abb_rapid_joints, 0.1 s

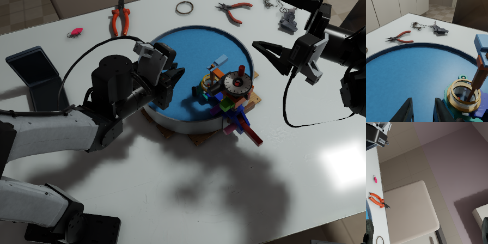R joints 13 94 46 61 -61 -58, 355 -65 292, 26 96 11, 31 -19 93, 97. L joints -24 81 24 38 10 4, 346 115 146, 79 -53 -31, -57 -82 -1, 20. Camera -88 -1 737, 46 12 -88, 13 -99 -7
T_ROB_R: MoveAbsJ [13.3,93.8,46.3,60.8,-60.7,-57.8], vmax, fine, tool0;
T_ROB_R: g_MoveTo 97.0;
T_ROB_L: MoveAbsJ [-24.2,81.2,24.4,38.4,9.7,3.9], vmax, fine, tool0;
T_ROB_L: g_MoveTo 19.5;

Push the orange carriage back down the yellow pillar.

T_ROB_R: MoveAbsJ [17.8,87.6,39.1,59.4,-48.6,-45.6], vmax, fine, tool0;
T_ROB_R: g_MoveTo 98.1;
T_ROB_L: g_MoveTo 18.8;
